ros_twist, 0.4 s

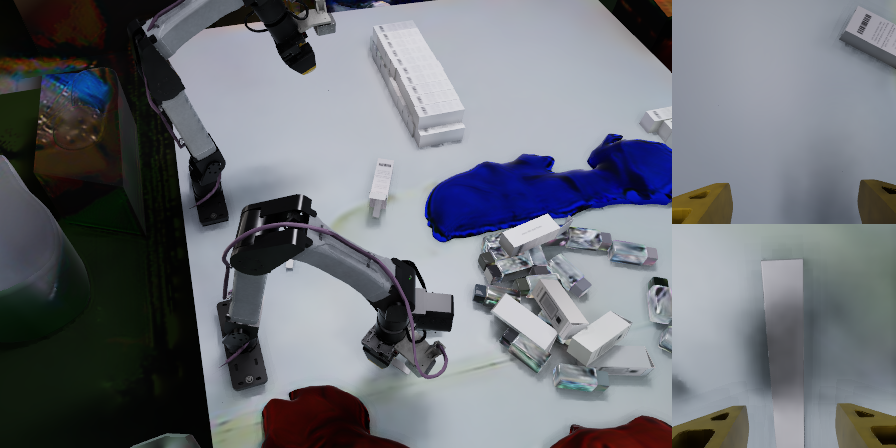R 275 -321 34, 0 1 -100, -81 -59 0, 36. L 276 258 313, 44 0 -90, 1 -100 0, 50. Camera 38 -748 1086, 18 58 -80, 96 -29 0

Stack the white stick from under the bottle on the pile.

right_twist: {linear: {x: 0.000, y: 0.001, z: -0.024}, angular: {x: 0.00, y: 0.00, z: 0.00}}
right_gripper: {position: 0.035}
left_twist: {linear: {x: 0.000, y: 0.000, z: 0.000}, angular: {x: 0.00, y: 0.00, z: 0.00}}
left_gripper: {position: 0.050}
